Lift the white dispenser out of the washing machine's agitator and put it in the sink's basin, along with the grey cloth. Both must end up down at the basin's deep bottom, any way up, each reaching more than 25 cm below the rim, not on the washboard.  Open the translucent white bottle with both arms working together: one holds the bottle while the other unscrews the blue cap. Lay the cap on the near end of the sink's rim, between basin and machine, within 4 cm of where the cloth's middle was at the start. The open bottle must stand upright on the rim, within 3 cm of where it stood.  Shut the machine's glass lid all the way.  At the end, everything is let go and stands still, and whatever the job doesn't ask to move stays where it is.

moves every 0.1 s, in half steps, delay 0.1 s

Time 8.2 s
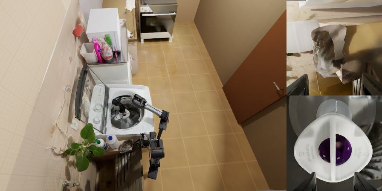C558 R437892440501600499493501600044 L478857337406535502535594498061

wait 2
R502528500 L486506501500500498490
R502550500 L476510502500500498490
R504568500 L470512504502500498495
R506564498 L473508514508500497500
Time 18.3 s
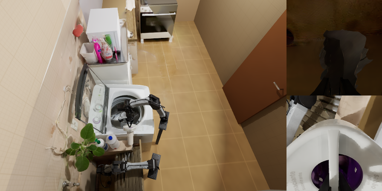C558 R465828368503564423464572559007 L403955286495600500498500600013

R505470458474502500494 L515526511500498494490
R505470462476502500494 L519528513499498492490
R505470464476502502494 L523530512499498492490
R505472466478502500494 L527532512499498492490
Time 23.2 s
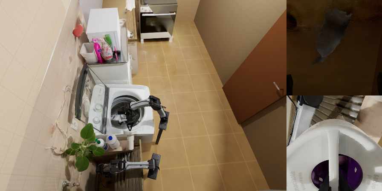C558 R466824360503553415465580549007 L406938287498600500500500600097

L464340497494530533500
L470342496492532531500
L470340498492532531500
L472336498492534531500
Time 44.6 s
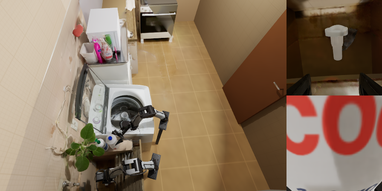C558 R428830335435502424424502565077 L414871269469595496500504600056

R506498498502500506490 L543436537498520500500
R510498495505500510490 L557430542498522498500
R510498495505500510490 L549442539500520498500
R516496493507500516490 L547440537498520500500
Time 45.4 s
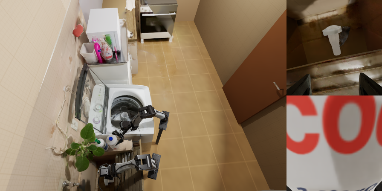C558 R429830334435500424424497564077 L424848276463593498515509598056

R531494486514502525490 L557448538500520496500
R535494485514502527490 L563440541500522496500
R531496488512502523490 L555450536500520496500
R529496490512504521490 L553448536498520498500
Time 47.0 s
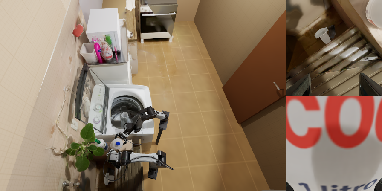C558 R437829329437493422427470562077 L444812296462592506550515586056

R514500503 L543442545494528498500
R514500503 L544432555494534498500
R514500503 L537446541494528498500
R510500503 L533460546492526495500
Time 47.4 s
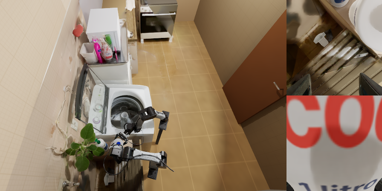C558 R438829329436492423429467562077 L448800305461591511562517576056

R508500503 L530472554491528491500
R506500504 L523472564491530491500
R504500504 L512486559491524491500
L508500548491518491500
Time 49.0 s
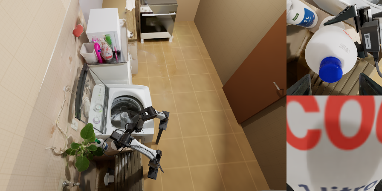C558 R438829329435493424429467563077 L451796326471594517581515556056

hold
hold
hold
hold
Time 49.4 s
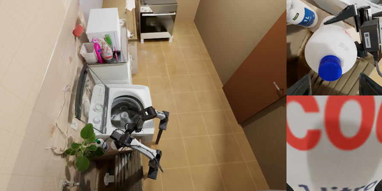C558 R438829329435493424429468563077 L451796326471594516581515556056

hold
hold
hold
hold
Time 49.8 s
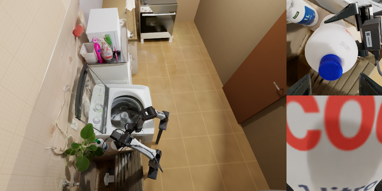C558 R438829330435493424429468563077 L451796326471595515581516557056

L494514498
L490530497
L488538497
L484542497
L482522499504502506500
L482510499505502508500
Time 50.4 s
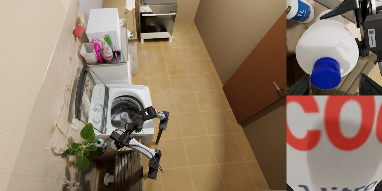C558 R438829330435493424429468563077 L451802326475596513581514556056

L486500499505502510492
L488500497505502508492
L492502497504502506463
L492500497504502506467
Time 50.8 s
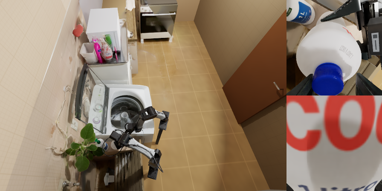C558 R438829330436493424429468563077 L449803326473595512581516557032

L498500498504502504483
L502500500504504502486
L500500500502504502486
L500500502502504502486
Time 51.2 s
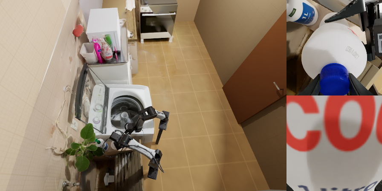C558 R439829329436493424429468562077 L449803325472595514581516557030

L500500502516458493490
L500500502529414486490
L498500502543372479490
L498500502550344476490
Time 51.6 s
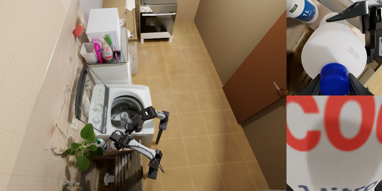C558 R439829329436493423429467562077 L449803325472595515566508575030

L496500502554332474490
L496500500554328472490
L496500500554326472490
L496500500554324472490
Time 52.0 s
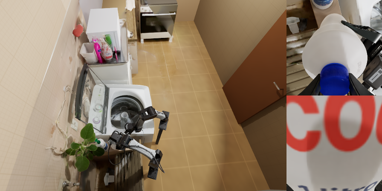C558 R439829329436493423429468562077 L449803326472595516507486599030

L496500498554324472490
L496500498554322470490
L496504498556320468490
L494508498556318466490
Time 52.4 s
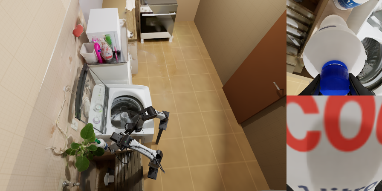C558 R439829329436493424429468562077 L449801327469594518431465564030

L496506496540360473490
L500500494526404478490
L503492492513442485490
L507484491505466490490
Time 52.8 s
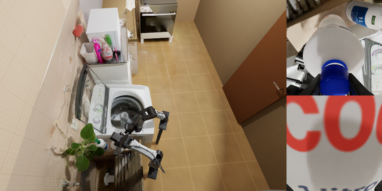C558 R438829329436493424429468563077 L448800327469593518407466515030

L509474489504476494490
L513468487502482498490
L513478487500486496490
L513486487498488496490
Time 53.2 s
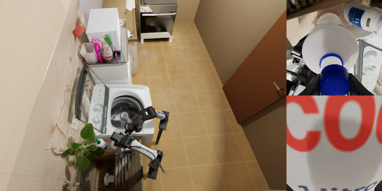C558 R438829330435493424429469563077 L448797327466592519407464510030

L513490489498490494490
L511490489498490496490
L511490489498490496490
L509490489498490496490
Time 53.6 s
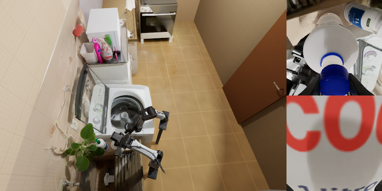C558 R438829330435493424429469563077 L449796327467592519407465509030

L507492489498490496490
L505498492498492496490
L504504494496496498490
L500506496
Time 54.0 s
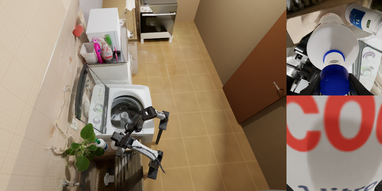C558 R438829330435493424429469563077 L450795326467593519406466506030

L498504498
L498504500
L498504502
L498504502
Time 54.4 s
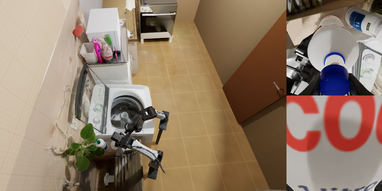C558 R438829330435493424429469563077 L450795325467593517406466505030

L498504502
L498504502
hold
hold
hold
L500504500
L500504500
L502504500
L502504500
L502504500
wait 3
R486500507495500490490 L510502495498506498490
R475500514491500481490 L519504491496512498490
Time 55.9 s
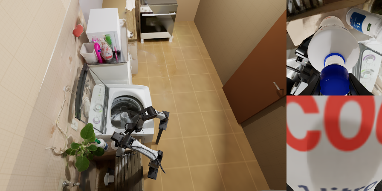C558 R438829329436493424429468563077 L450795325467593516406466505030

R461502519486500471490 L535506481494522498490
R453504521481498461490 L548504474494528500490
R452508524479500457490 L558500470494534502490
R452510524479500459490 L560498470494538504490
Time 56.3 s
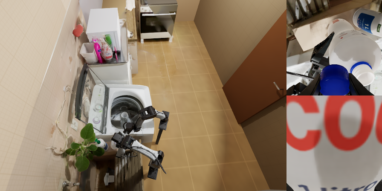C558 R434829331436497424425481564077 L455799322471595514407469518030

R459510521481500465490 L551510478494540502490
R465510519484500471490 L541524485494540502490
R475508516488500479490 L528536494494540500490
R481508511491500485490 L516540501496540502490
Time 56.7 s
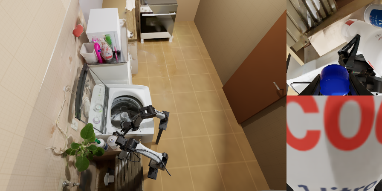C558 R430830333435501424424495565077 L462804318476596513410473534030

R487506509493498490522 L502536506499540508490
R488506507493498492522 L495536508499540512490
R490504507496498494518 L491534511501538514490
R487506509496500496500 L489532511501538514490
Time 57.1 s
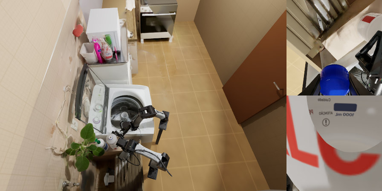C558 R430830333436501423423499564097 L466815317483598511418480554030

R504506534 L487530511501536514490
R524506558498504496500 L487526513503534514490
R535506570498504496500 L487516513503530514490
R544488579498506500500 L487516515503528514490
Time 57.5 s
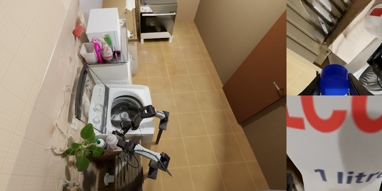C558 R433836338436507424424503564097 L466823317486599510428483567030

R544450579497506508500 L487520517503526514490
R541434571495504512500 L487522515503524512490
R534430576499508512500 L486526521505522512490
R530438580502510506500 L480532532505520514490
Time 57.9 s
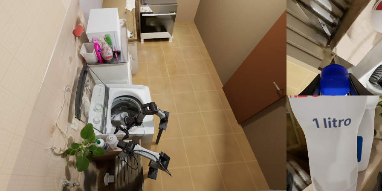C558 R439832349434507425425504566097 L466829317487599510435484575030

R530446584504512502500 L479538536505518512490
R527452588508514495500 L475546544505512512490
R523464589511516491500 L467552549505508510490
R523472589515518485500 L466558551505506510490
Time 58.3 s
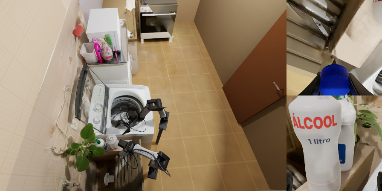C558 R442822362429507430430502572097 L466837321488599510442484580030

R521488567513514485500 L467540541505500512490
R523494566513514483500 L467540541507498512490
R523498570513514481500 L465544545507496514490
R522492579513516481500 L467552547505496510490
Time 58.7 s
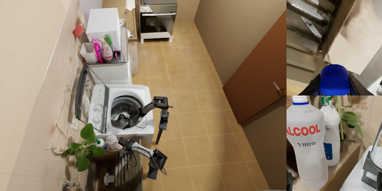C558 R443818372424514437436502577097 L464846326487599511444484581030

R519484571511514487500 L471546540505494510490
R513490541507508491500 L470536534507494512490
R508492521506502496500 L472530528507494512490
R505492510 L476530526507494510490
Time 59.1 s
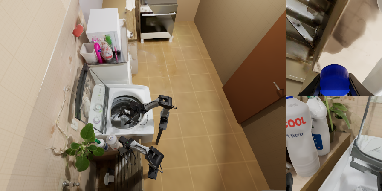C558 R446818380422522441441503580097 L463854330487599511444484581030

R501484510 L480526524505496508490
R499478512502502506500 L482520521505496508490
R499474512502502506500 L483516519505496508490
R499476510502502506500 L485516517505496508490
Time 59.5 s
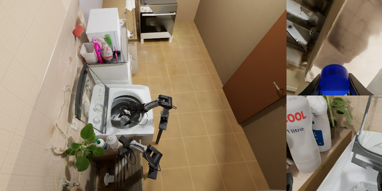C558 R446818380422524442441504580097 L462858331486598511444483581030

R500480506502502506500 L487516515505496508490
R500492502 L487516515502496506490
L487510515502496506490
R500504500 L487506515502496506490
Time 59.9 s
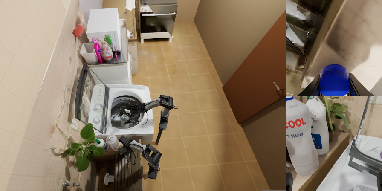C558 R446815381422522442441501581097 L462861332486598511444483581030

R500504500 L487500513504496506490
R500504500 L487500511504496506490
R500504500 L487500511504498506490
R500504500 L487500511504498506490
R500504500 L487500511504498506490
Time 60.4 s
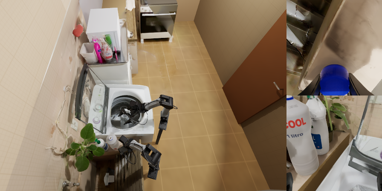C558 R446815381422522442441501581097 L462861332485598511443483581030

R500504500 L489500511504498506490
R500504502 L489500511504498506490
R500504502 L489500511504498506490
L489500511504500506490
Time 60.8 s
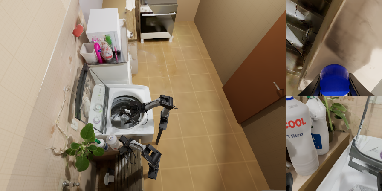C558 R446815381422522442441501581097 L462861332485598511443482580030

L489500511502500506490
L489500511502500506490
L489500509
L489500509
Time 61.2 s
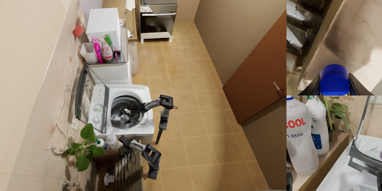C558 R446815381421522442441501581097 L462861332485598511443482580030

L491500509
L491500509
L491500509
L491500509
L491500509
L491500509
L491500509
L493500509
L493500509
L492500507
L492500507
L492500507
L492500507504500502521
L494500506504500502521
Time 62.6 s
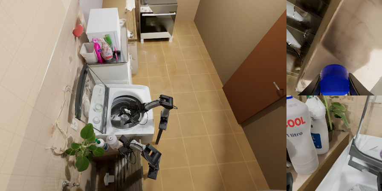C558 R446816381421522442441501581097 L461861333483598512443481580034

L496502504502500502515
L504506494
L503506492
L503506492
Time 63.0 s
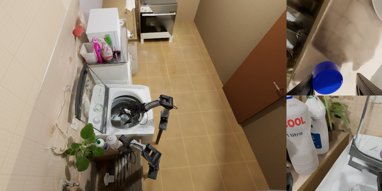C558 R446816381421522442441501581097 L460861335482597514443478579049

R504498504500502498500 L507476489
R509496507 L513446489498500500500
R513494511500506496500 L517418487
R513492509500504496500 L513416489
R519490513501508492500 L508402495499510512507
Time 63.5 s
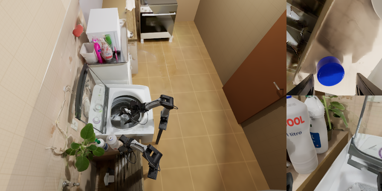C558 R447815382421523443442501582097 L460856334481597514443478579049

R528490520501512488500 L510402495497516518507
R526494520501512488500 L514414493497516518500
R532494524501514486500 L506402496498522526508
R536500527503516480500 L500396498498526532508
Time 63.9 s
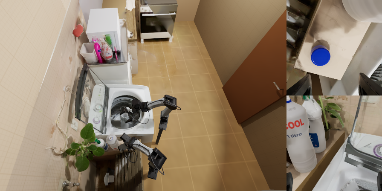C558 R450812384418524448446502584097 L461845335473595517450472582056

R532504524501514482500 L500414498498522528500
R534500526501516480500 L498406500498526532508
R536502529500516478500 L498400500499528536508
R530504524501514482500 L498412500498524530500
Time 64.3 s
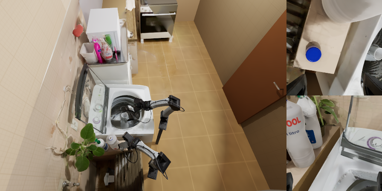C558 R456811389416531455454505589097 L461835336461590521465465587069

R534494526501516482500 L494400502501526536507
R536488527503516482500 L494394502501528538507
R528488524501514486500 L496410500500524532500
R530476526503514486500 L494396504503526538508
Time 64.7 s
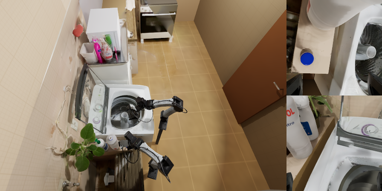C558 R461811393416539462462507592097 L460824337451583527480460589075

R532472528503516486500 L492388507501528542508
R526472524503514490500 L495400508503524538500
R530468526503514490500 L489386511505526544507
R534472528503516486500 L487380513506528548507
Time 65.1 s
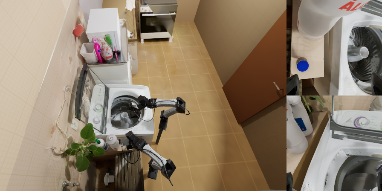C558 R466809396416544468469508595097 L460816337444577532495458591086

R528474524501514488500 L487392513507522542500
R532470526503514488500 L478384522508524548506
R538472527503516486500 L472380530508526552506
R545470535503520484500 L459376543506530560506
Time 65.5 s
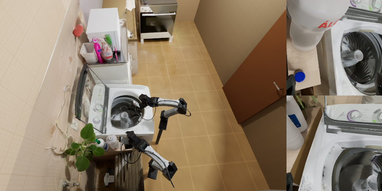C558 R470807401417550476477509597097 L458808339438568538511459591094

R549468535503520484500 L450370552507530564500
R538474523503514488500 L459386545508524554500
R536480521503512486500 L452396552506522552500
R538480521503512486500 L446402558506520552500
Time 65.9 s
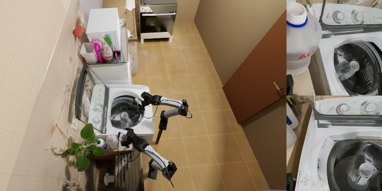C558 R476804406419556484487509599097 L451799345430555545529464589097

R534476522503512488500 L446406558506520550500
R536472521503512490500 L442404562506520552500
R538474519503512488500 L439396565508518556500
R538474521505512488500 L439394567508518556500
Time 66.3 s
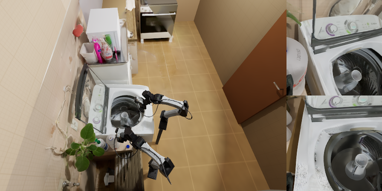C558 R480802410421561490495510599097 L443797353426545549540472587097

R538474521505512488500 L437392567508518556500
R540474521505512488500 L435388567508518558500
R540476521505512488500 L438388563508518556500
R540474521505512488500 L432392555508514554500
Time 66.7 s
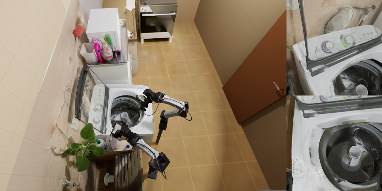C558 R485800414425566497503508600097 L432794362422533553549482585097

R542476521505510488500 L427392549508510552500
R540476519505510488500 L423394546508506550500
R539478517503510488500 L416398532507500544500
R537480517503510488500 L411402523507496540500
